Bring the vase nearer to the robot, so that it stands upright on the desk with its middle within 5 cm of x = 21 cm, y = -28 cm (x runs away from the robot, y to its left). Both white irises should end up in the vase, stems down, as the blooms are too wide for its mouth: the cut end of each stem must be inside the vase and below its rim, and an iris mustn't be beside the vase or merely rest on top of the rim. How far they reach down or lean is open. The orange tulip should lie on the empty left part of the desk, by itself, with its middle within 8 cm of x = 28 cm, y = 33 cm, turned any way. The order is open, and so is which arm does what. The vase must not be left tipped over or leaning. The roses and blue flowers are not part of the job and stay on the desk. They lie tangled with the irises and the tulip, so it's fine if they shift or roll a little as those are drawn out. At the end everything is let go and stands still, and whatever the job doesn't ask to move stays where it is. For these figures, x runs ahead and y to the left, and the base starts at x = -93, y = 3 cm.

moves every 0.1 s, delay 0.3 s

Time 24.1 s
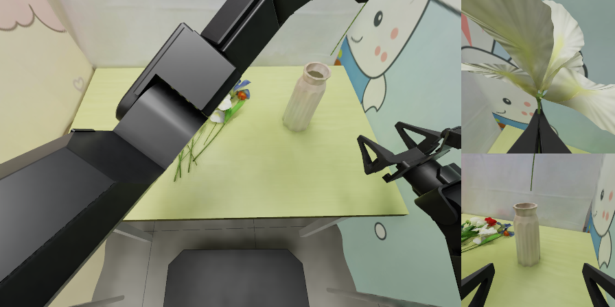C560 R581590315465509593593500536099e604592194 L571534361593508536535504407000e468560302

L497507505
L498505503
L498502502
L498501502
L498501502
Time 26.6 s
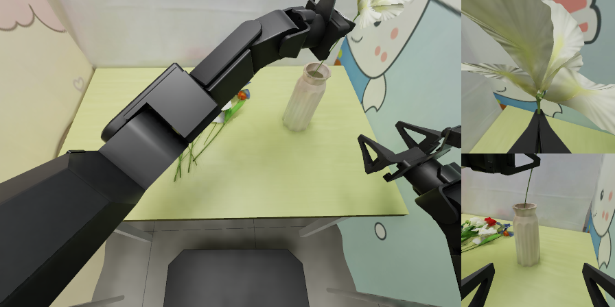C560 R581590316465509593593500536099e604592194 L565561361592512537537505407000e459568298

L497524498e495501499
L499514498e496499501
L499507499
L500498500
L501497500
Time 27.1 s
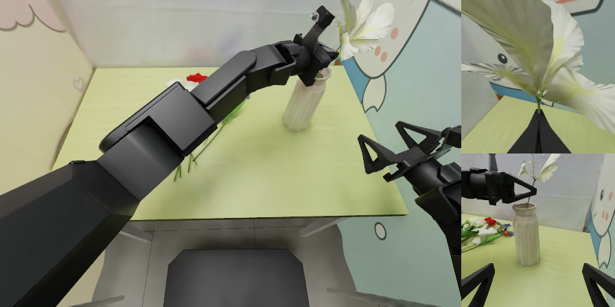C560 R581590316465509593593500536099e604592194 L563576359592512537537505407000e457572295

L501496500
L501496500
L501497499
L501498499
L501497499
L501497499
L501498500
hold
L501499500500500499515
L501499499500500499515
L501499499500500500512
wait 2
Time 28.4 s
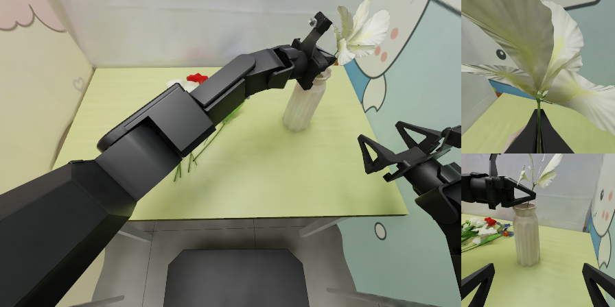C560 R581590316465509593593500536099e604592194 L563579359592513537536504407003e456572295

hold
hold
L498503499497500506500
L495506498495500512500
L493500495496501513500
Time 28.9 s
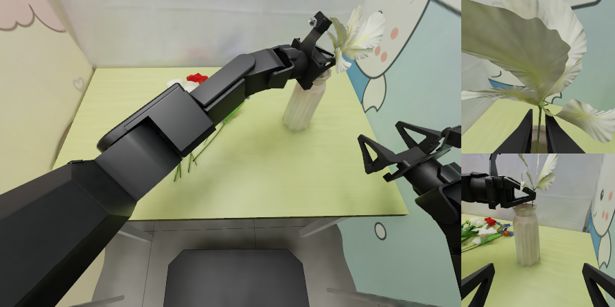C560 R581590316465509593593500536099e604592194 L563579359592513537536504407014e456572295

L489503496495501515500
L476499495499500510500
L466495492502500503500
L460496486
L459501483
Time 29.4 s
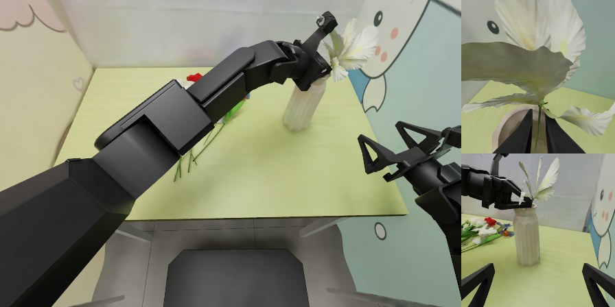C560 R581590316465509593593500535099e604592194 L560583357587536534536501407014e454572295

L452502481499497502500
L444501481498494503500
L443509485494488506500
L446519491490483510500
L453520491489483509500
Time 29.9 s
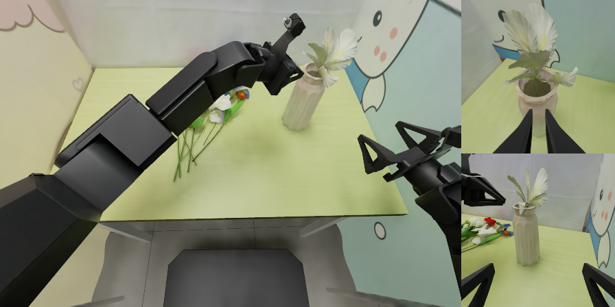C560 R581590316465509593593500535099e604592194 L539583351584540536539502408014e438576289

L453520492490482509500
L450522494489481511500
L450523493489481511500
L451522495490481511500
L450523494489481511500
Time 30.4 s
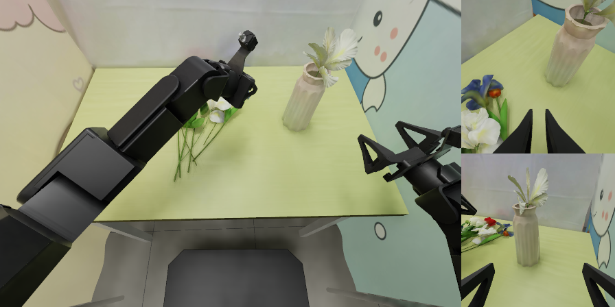C560 R581590316465509593593500536099e604592194 L513594348560563550568493427014e425583277

L451526496489482511500
L453527497489482511500
L467536502487487511500
L481544506486493509500
L491547510486496507500
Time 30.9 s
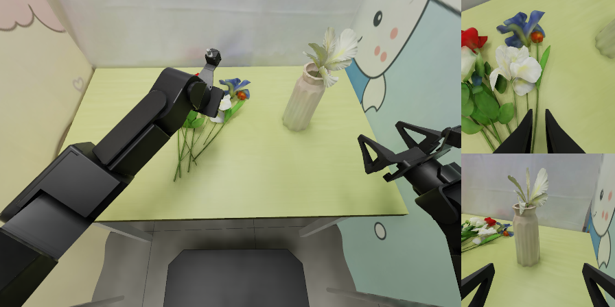C560 R581590316465509593593500536099e604592194 L488607346528582550590496456014e420585272

L501542510488499506500
L509521507493501503500
L507508503
L503501502
L503500502
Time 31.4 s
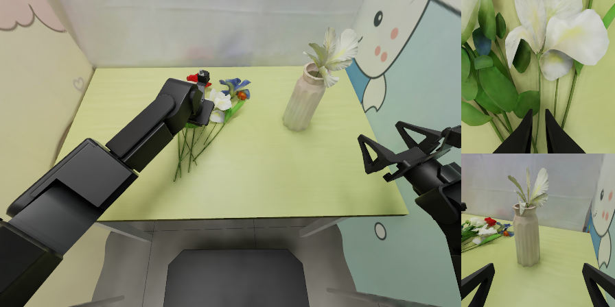C560 R581590316465509593593500535099e604592194 L479626349512594533594500467014e422585273

L503499501
L504499501
L504499501
L503500500
L503500500
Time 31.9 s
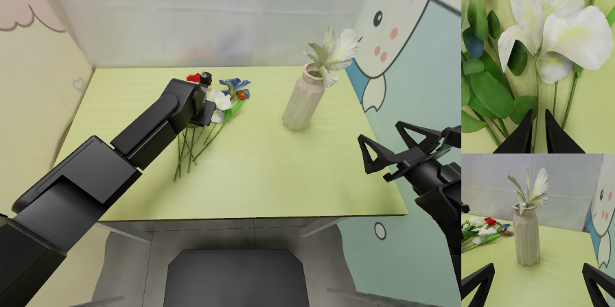C560 R581590316465509593593500536099e604592194 L479627349511594532594500467014e423585275

hold
hold
hold
hold
hold
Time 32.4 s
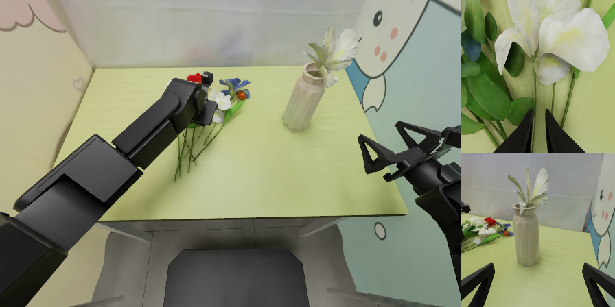C560 R581590316465509593593500536099e604592194 L480627349511594532594500466014e424584275

L501506504499499500500
L502512507498498501500
L502517509497498501500
L501517509497498501500
L499518509496498502500
L500517509496498502500e510493512
L500511506498498501500
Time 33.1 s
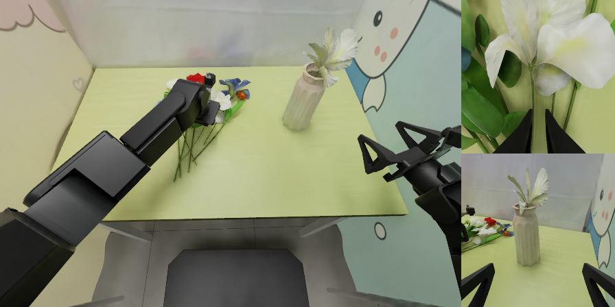C560 R581590316465509593593500536099e604592194 L482630352511595530594499467014e427584277

L497505502
L497502500500500501485
L497501499500500501485
L497501499
L498501500
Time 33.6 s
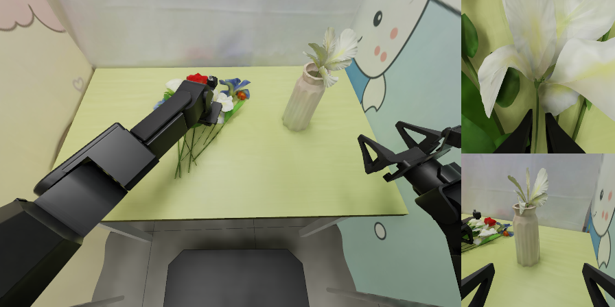C560 R581590316465509593593500536099e604592194 L483636355509596526595499469009e430582281

L498501500
L498501499
L499491501505500497497
L500480504511500494497
L504467506517500491497
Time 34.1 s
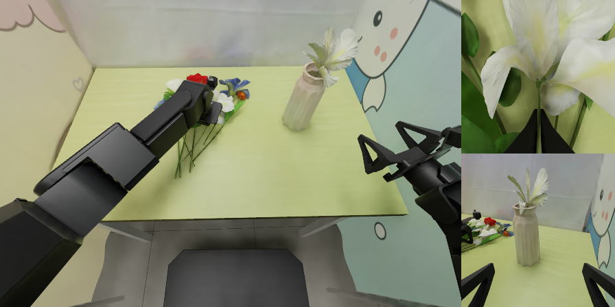C560 R581590316465509593593500536099e604592194 L482636355509596526595499469003e430583281

L498465507520499490497
L497462510522500489497
L501459512524500488497
L504456513525500487497
L505457511524500487497
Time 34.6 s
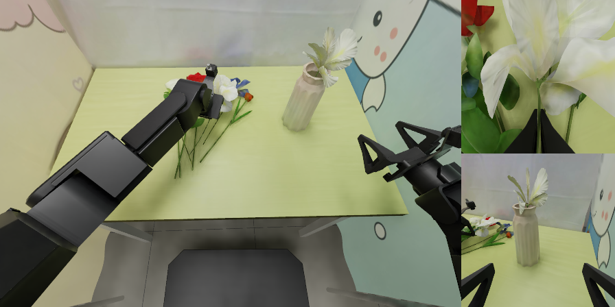C560 R581590316465509593593500536099e604592194 L487624359521585549595495468003e427585276

L509452500523502486497
L515445489522504486497
L523439478520506486497
L526436474519508486497
L529433473520509485497
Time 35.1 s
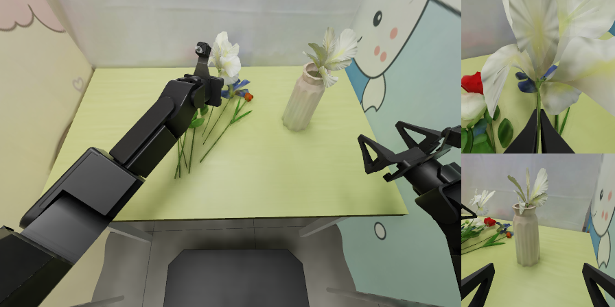C560 R581590316465509593593500536099e604592194 L491605365536553577593489464003e425589270

L529434472519508485497e514512488
L529437471518508484497e518512490
L534434470518508483497
L533434470518509484497
L533434470519509484497
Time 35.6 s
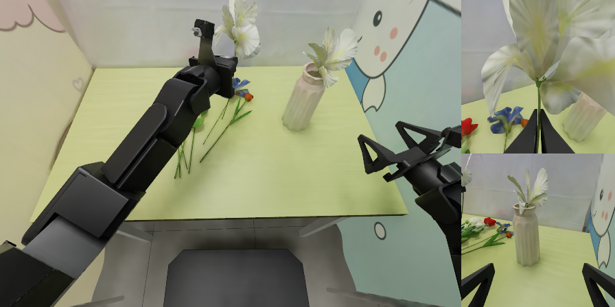C560 R581590316465509593593500536099e604592194 L505573354555511582583484446003e426593264

L534440473520509484497
L536446474521509483497
L535469486520507483497
L534493497518505483497
L530517508511503488497e527501505
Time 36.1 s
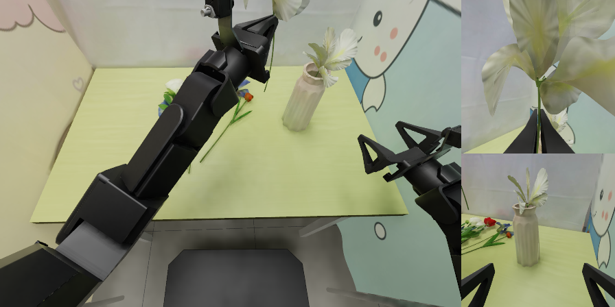C560 R581590316465509593593500536099e604592194 L521544341563467570569484429003e437597265

L525520511508502491497
L513511508503501495497
L507506507
hold
L500497500
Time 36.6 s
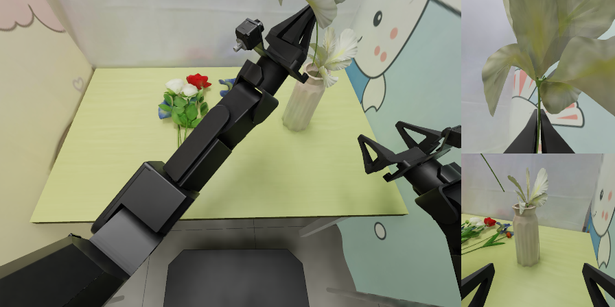C560 R581590316465509593593500535099e604592194 L534541338555433551560489421003e449597268

L500497500
L500497500
L500497500
L500497500
L500497500
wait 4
L504510504502500498497
L508521508503500497497
L514537517
L516544518498499503497
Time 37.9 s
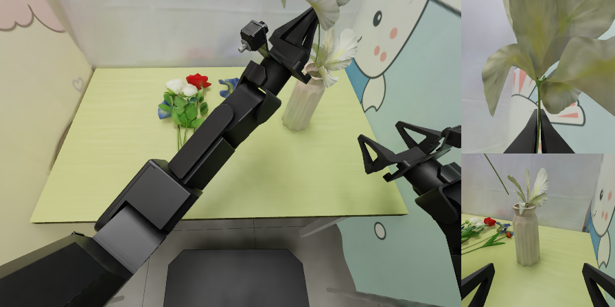C560 R581590316465509593593500536099e604592194 L535541339554432550559489420003e451596269

L515546519498499503497
L516546518498500503497e508491514
L518548519496500505497e509489515
L518548519495500506497
L515540515494499506497
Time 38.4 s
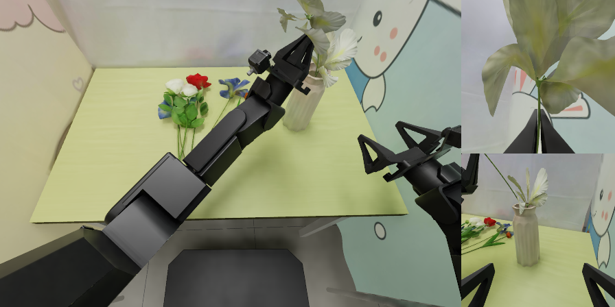C560 R581590316465509593593500536099e604592194 L540555345551429548559489420003e455595272

L514535512493499507497
L510526508494499507497
L510523508495499507497e502494507
L505513504497500504497e500495507
L503508501500501503497
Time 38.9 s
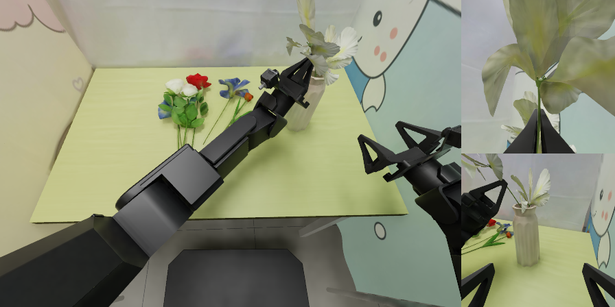C560 R581590316465509593593500536099e604592194 L547572352556437554561487422003e460591277

L498505500
L498506501
L499505501
L499505501
L499504500
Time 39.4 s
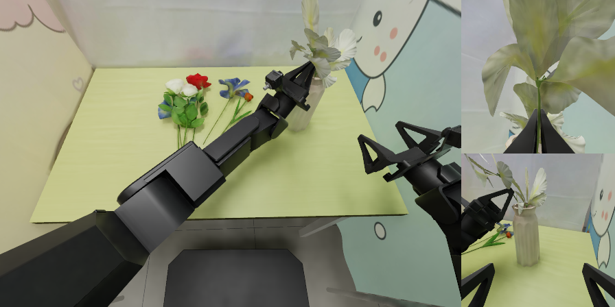C560 R581590316465509593593500536099e604592194 L549575353558441556561486422003e461590278

L499502500
L498501500
L498501500
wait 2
L500500500500500500514
L500500500500500500508
L500500500500500500505
hold
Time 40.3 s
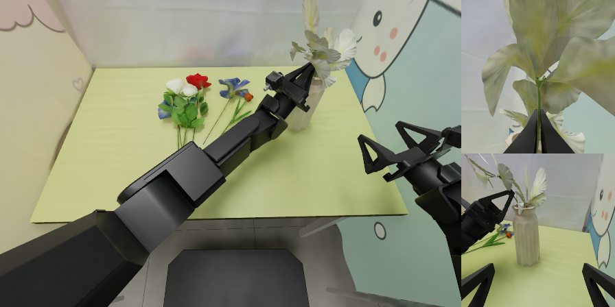C560 R581590316465509593593500536099e604592194 L549576353558441556561487422003e461590278

hold
hold
L497507497496500504500
L495513495493500507500
L490511491493500506500
L487518491492500508500
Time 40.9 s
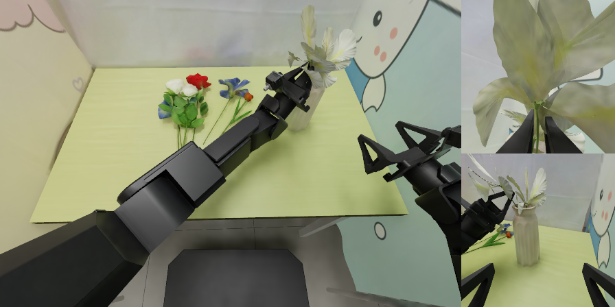C560 R581590316465509593593500536099e604592194 L550577354560443557561487422011e460590278

L487519490491500509500
L487518489491500509500
L480513480491500508500e469509482
L472511473491500508500e461510476
L464508467490501511500
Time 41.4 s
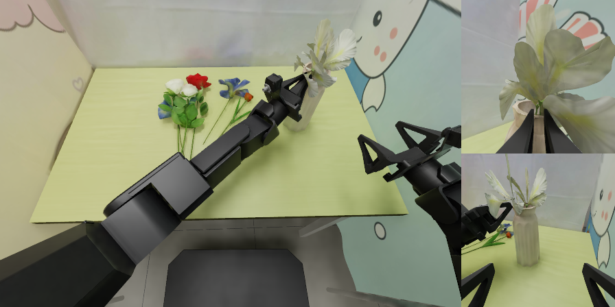C560 R581590316465509593593500536099e604592194 L548584352567461563564486424011e455593274

L460507468488500512500
L463502480487499512500
L468503493484498515500
L471502502484497516500
L470501505485497515500
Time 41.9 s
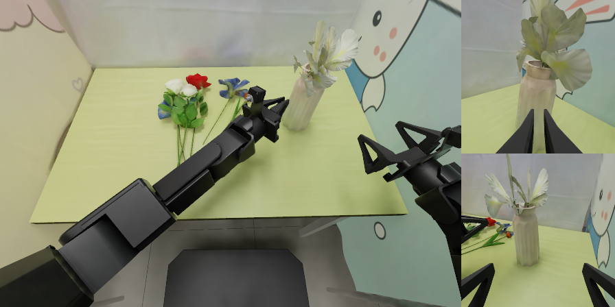C560 R581590316465509593593500536099e604592194 L533595340572496569568485428011e436597263

L469501508485497516500
L468501510485496517500
L470502509486496517505e491487515
L471504508485497517505e494486517
L470505509484497517505
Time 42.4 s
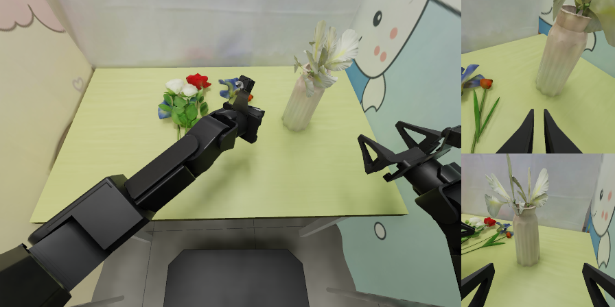C560 R581590316465509593593500536099e604592194 L519604339562543566576485437011e427593264

L468506512485496518500
L468510512484496519500
L468517509482496519500
L476528510483496517500
L485537512484497514500
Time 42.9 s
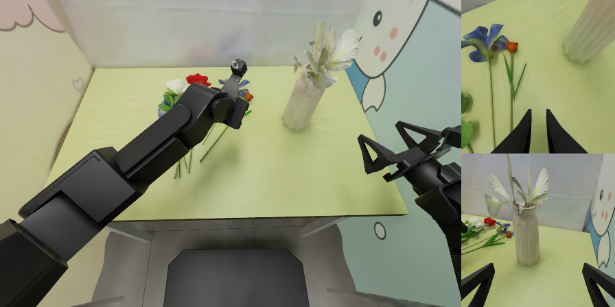C560 R581590316465509593593500536099e604592194 L506608342539578549583493445016e425586274

L494544508484498511500
L504542506487499507500
L508524502492500503500e515494512
L504509501497499501500e506494507
L500498503
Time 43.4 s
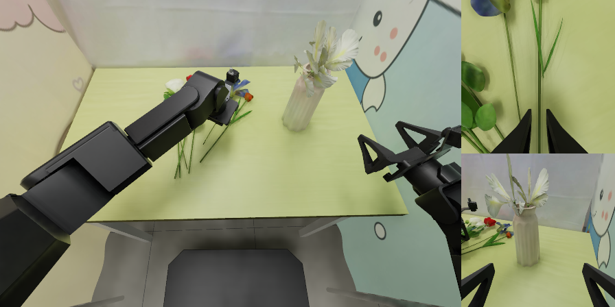C560 R581590316465509593593500536099e604592194 L495623346515595527586501449016e428579283

L500498501
hold
hold
L501498501
L501498501
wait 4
L499508501498500501500
L499517503496499502500
L498524504495498503500
L502526502494498503500
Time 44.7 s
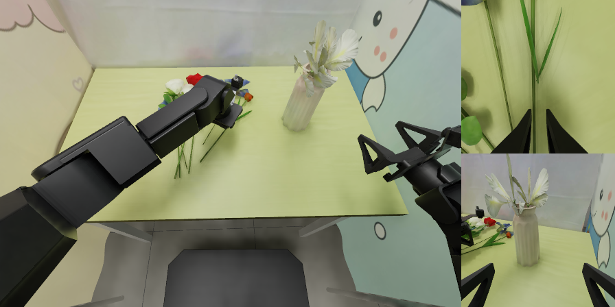C560 R581590316465509593593500536099e604592194 L497628347513597522586500449016e431578285

L504517499496499502500
L504508499
L504501499500501500483e501496504
L504501499500501500483e501496503
L500501500500501501494
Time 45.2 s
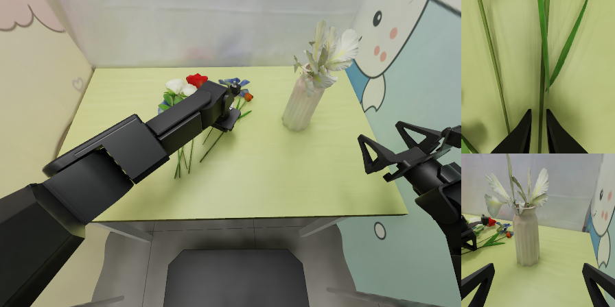C560 R581590316465509593593500536099e604592194 L495636348509598516588500452016e435578287

hold
L499502500
L500502499
L500487498
L500472497
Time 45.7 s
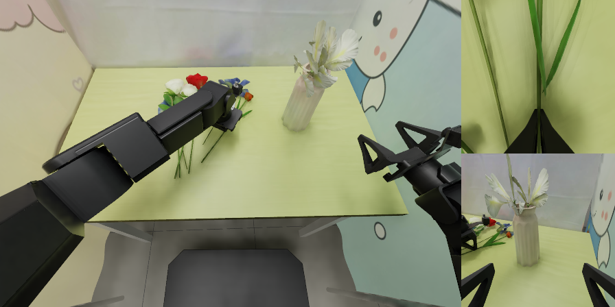C560 R581590316465509593593500536099e604592194 L497636348510598516587500451003e435577288

L499453498
L496440500503501498497
L488443503504500498497e473472512
L489453502504501498497e475469513
L491473501503503502497
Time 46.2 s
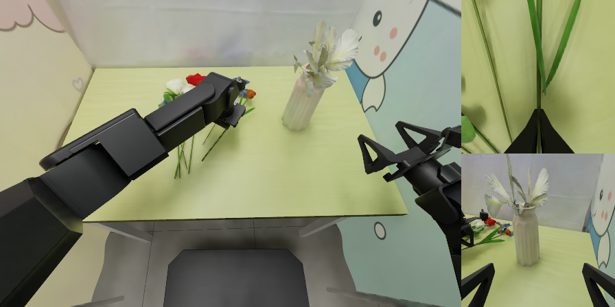C560 R581590316465509593593500535099e604592194 L497626345508599513587499451003e434575289

L498491497
L500500496
L500500496
L500500497
L499500498
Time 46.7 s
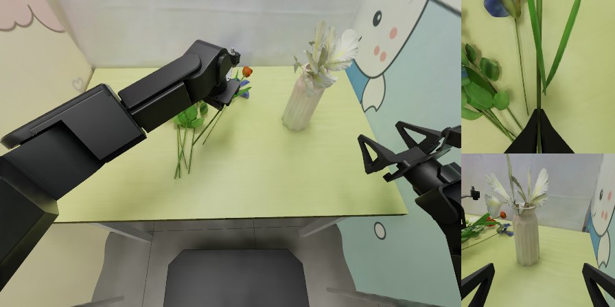C560 R581590316465509593593500536099e604592194 L494610348509598517588500452003e427566293

L498500499
L498500499
hold
hold
hold
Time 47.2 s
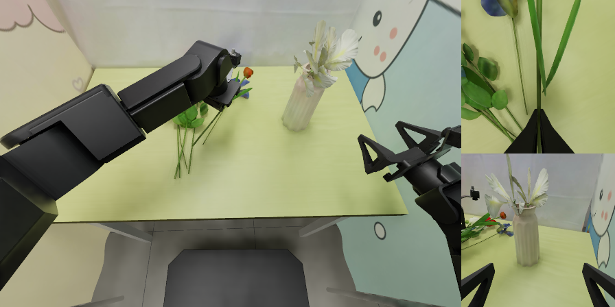C560 R581590316465509593593500536099e604592194 L494610347510598517587500451003e426566293

hold
L485499503500496500497
L470498507500492500497
L448498512500487500497
L438497514500484499497e462481491
L433497515500482500497e460477490
L428495518502484504497
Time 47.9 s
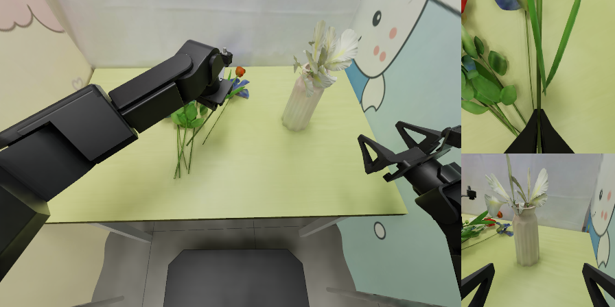C560 R581590316465509593593500536099e604592194 L489610348508598517589500454003e423565292

L434491522503483500497
L432496521501481500497
L426501520500479501497e478483491
L426504520500479500497e481483493
L423501522500479503497
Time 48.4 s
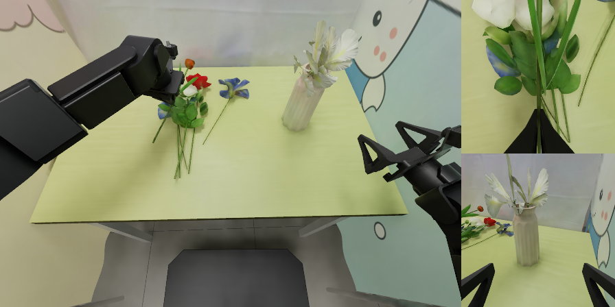C560 R581590316465509593593500536099e604592194 L456610354504598518598499482003e406558285

L426505521499478501497
L436514518500481500497
L440523515500484501497
L456537507499489500497
L472547503499493500497
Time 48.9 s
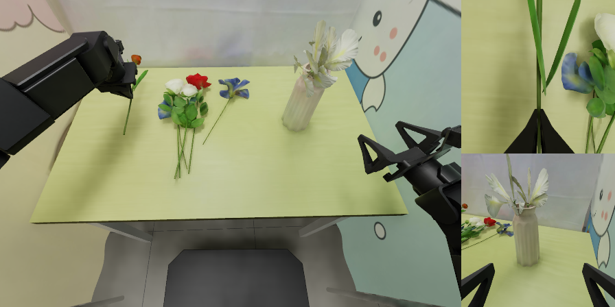C560 R581590316465509593593500536099e604592194 L426612361499598518599499512003e398553282

L487543500499496500497
L501543496497498499497
L506531499
L504523500
L504515500
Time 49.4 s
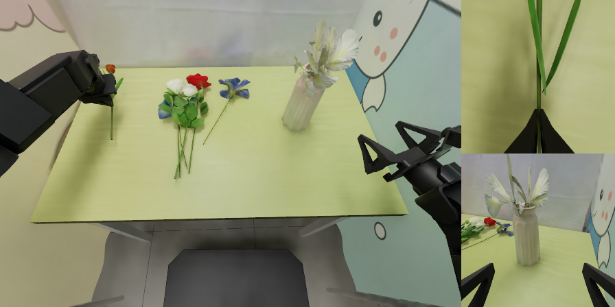C560 R581590316465509593593500536099e604592194 L404626365493598520596501527003e400555282

L506510499
L508507500499500498519
L509506500499500498519
L508506500499500499515
L509505501
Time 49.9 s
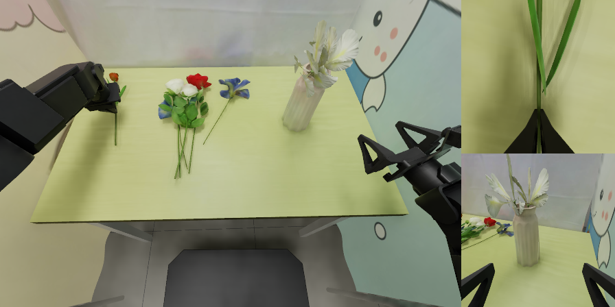C560 R581590316465509593593500536099e604592194 L403634365494598519596501527004e403557284

L507504500
L502502500
hold
L500486498
L502470498
